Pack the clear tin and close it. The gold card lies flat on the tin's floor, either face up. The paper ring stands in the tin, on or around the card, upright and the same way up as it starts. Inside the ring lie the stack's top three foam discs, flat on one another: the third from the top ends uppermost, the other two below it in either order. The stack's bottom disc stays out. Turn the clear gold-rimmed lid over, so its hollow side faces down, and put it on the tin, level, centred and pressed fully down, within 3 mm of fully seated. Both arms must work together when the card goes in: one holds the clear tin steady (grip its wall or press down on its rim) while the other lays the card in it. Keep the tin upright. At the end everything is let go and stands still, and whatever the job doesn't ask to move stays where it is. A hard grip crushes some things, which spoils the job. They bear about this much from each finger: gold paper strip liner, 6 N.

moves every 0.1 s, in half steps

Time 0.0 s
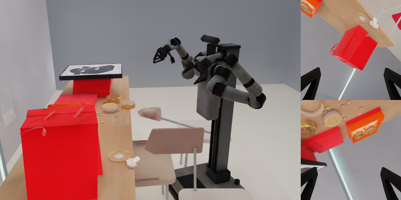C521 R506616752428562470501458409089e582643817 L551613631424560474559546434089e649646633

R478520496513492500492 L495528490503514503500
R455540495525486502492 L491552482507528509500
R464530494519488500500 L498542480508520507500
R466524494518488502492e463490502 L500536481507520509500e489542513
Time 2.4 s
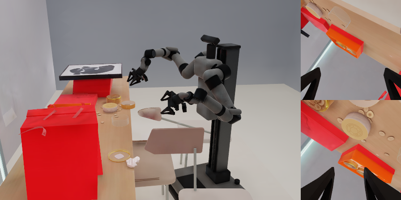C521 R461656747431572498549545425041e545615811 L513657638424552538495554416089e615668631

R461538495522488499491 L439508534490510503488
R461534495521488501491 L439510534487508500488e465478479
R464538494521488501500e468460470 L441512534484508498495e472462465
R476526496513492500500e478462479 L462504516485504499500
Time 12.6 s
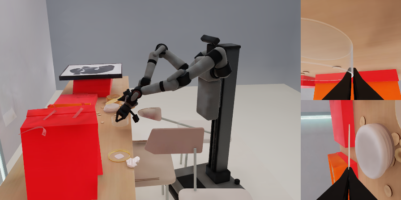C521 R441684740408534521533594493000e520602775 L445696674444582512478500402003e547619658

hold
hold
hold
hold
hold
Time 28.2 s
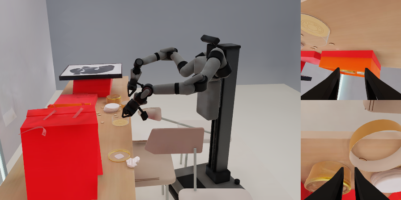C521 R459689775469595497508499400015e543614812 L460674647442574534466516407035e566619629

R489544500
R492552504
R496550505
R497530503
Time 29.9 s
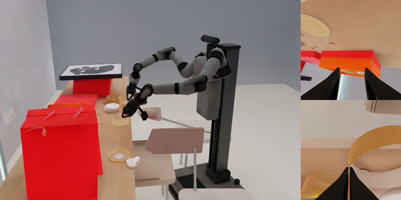C521 R457696775469595498508501400002e539612809 L460674647442574534466516407035e566619629

R494434500
R498432499
R501460498
R499484497
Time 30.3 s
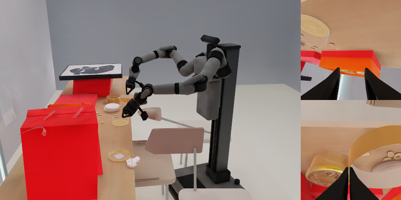C521 R456685775468595498508501400002e541610810 L460674647442574534466516407035e566619629

hold
R504502499
R504502499
R504502499
hold
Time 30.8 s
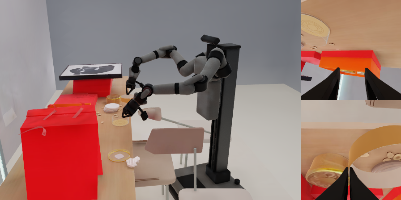C521 R456686775468595498508501400002e541610810 L460674647442574534466516407035e566619629

hold
hold
R497498471500502500500
R495492441499504504500
R494490439502502505500
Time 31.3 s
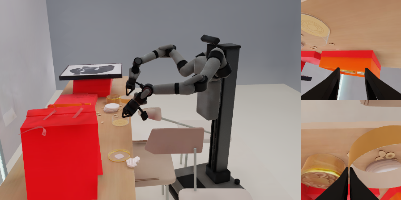C521 R457686768468595498505499400002e540608808 L460674647442574534466516407035e566619629

R492490438502504505500
R488488432502504507500
R493490436502502507500
R494494439502504505500
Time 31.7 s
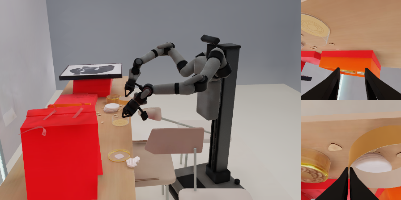C521 R455684756464593500501500400002e536603804 L460674647442574534466516407035e566619629

R494494432501504504500
R495492437502502505500e480492472
R494492439502502507500e481494470
R494498432501504504500
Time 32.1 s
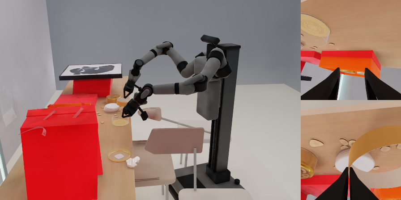C521 R454682744461592501497500400002e532601798 L460674647442574534466516407035e566619629

R497496437501502504500
R493496434502502507500
R492502432502506507500
R497506435
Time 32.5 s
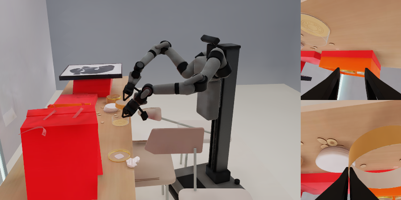C521 R453682730458591503494501400002e527598789 L460674647442574534466516407035e566619629

R495504437501504504500
R490502431500506506500
R494502432502502505500
R495506435502502505500
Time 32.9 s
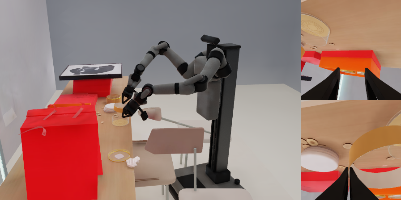C521 R452683718455589505490501400002e523598780 L460674647442574534466516407035e566619629

R493504436500506506500
R497504435500504506500
R499504460
R499502468
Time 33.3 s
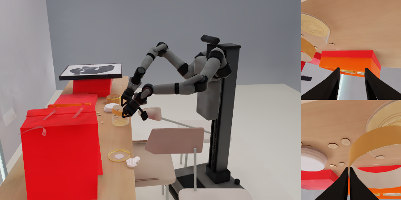C521 R451684709453588507488501401002e520599772 L460674647442574534466516407035e566619629

R497500465499502502500
R494496462
R499500466
R498502476499502502500
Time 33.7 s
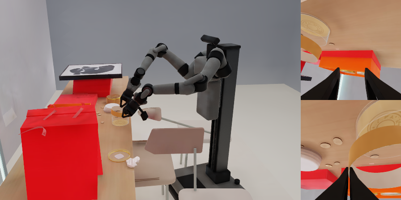C521 R450684704452588507486501401002e519600768 L460674647442574534466516407035e566619629

R500500477
R500498477
R500498477499500504500
R500498477
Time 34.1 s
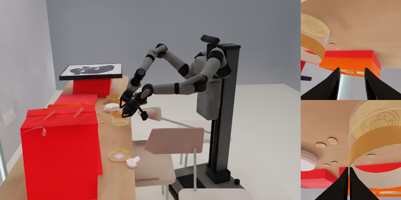C521 R450684701451587508485500401002e519600765 L460674647442574534466516407035e566619629

R500500481
R500498487
R501496490e499510502
R501496490e499510502
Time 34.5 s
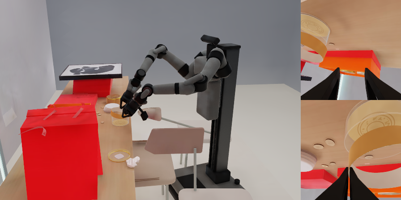C521 R451684699452587508485501401002e518601764 L460674647442574534466516407035e566619629

R498498493
R494496498
R497496497
hold
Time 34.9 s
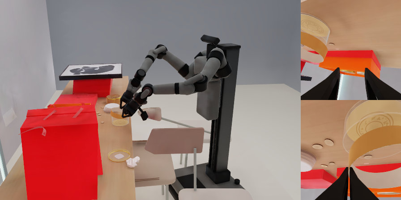C521 R450684699451587508485500401002e518601764 L460674647442574534466516407035e566619629

hold
hold
hold
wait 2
R499506510501500503500
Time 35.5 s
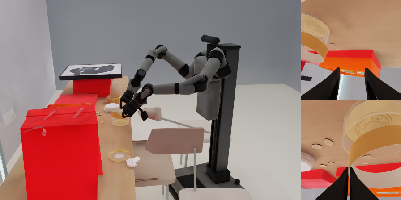C521 R450684699450587507486500401002e518602765 L460674647442574534466516407035e566619629

R496514518502502505500
R499520515
R504524508
R507518505
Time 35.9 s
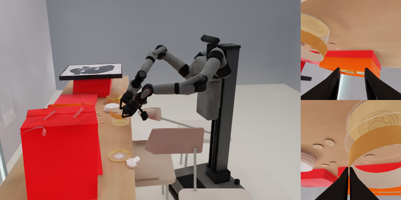C521 R450686700449585508485500401002e518603765 L460674647442574534466516407035e566619629

R512514502
R510512501499498496500
R506512502499500491500
R501514503499500485500
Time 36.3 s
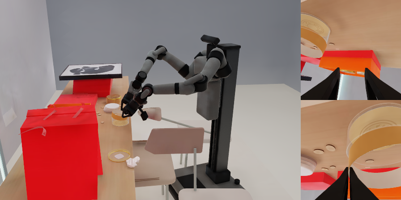C521 R451688700452587508486501401002e518603765 L460674647442574534466516407035e566619629

R499516502498500482500
R499518502496502482500
R504522501497502480500
R504524501498500482500
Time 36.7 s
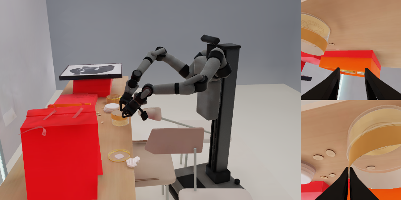C521 R450689701462592506485500401002e517606764 L460674647442574534466516407035e566619629

R502524501499500485500
R506522502500500489508
R511524504502502494508
R512514502501500496505
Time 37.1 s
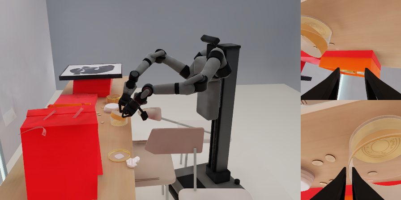C521 R450692701467594505485500401008e517609764 L460674647442574534466516407035e566619629

R504504501
hold
R504502501
R504502499
hold
R500502500496496511505
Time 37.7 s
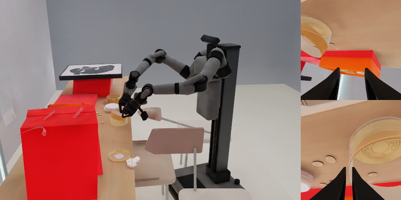C521 R451692701466594505485500401009e517609765 L460674647442574534466516407035e566619629

R496502501491492526505
R494498500487492531500
R491492501484492533500e506486530
R492492497484490533500e507484524
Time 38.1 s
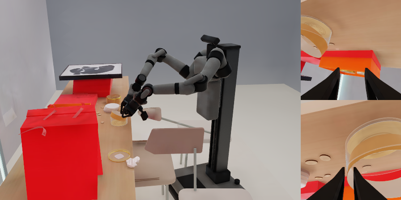C521 R451693701448585495492489401012e518609771 L460674647442574534466516407035e566619629

R490492503487492531500
R489494500491496520500
R492502506496500505500
R497504503498498499493e499490491
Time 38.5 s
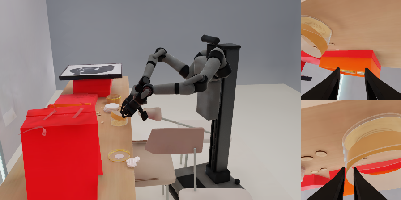C521 R450693701439579490496484401010e519608773 L460674647442574534466516407035e566619629

R496500501499498502493e499488491
R496496499
R499498496
hold
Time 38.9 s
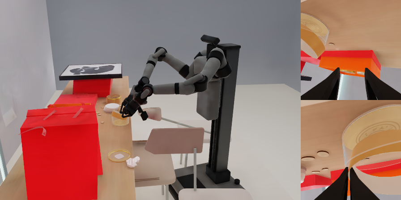C521 R449693702439578490496484401003e519607772 L460674647442574534466516407035e566619629

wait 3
R501494498
R501492498
R498488499505502493500e499478485
R497484501511504487500e499472474
